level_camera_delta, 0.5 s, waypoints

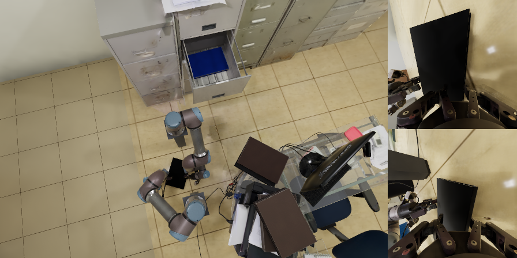R -255 2237 7, 70 71 13, -72 68 15, 68. L -90 2274 -3, -72 68 -12, 69 70 -20, 50. Camera 2306, 0 97 24, 100 0 0

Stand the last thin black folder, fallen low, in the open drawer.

R501499497504506501499 L500500500500500500499
